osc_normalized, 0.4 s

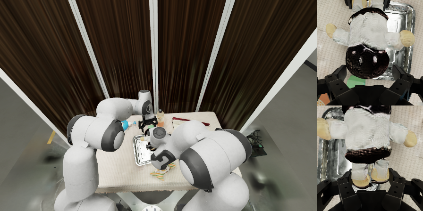R 393 -26 106, 27 9 -96, 29 -96 -1, 62. L 525 24 128, -26 -6 -96, -33 94 3, 85. Camera -116 -49 1058, 70 0 -72, 0 -100 0

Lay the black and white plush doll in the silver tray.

[0.000, 0.000, 0.000, 0.000, 0.000, 0.000, 0.19, -0.023, -0.004, -0.073, 0.000, 0.000, 0.000, -1.00]
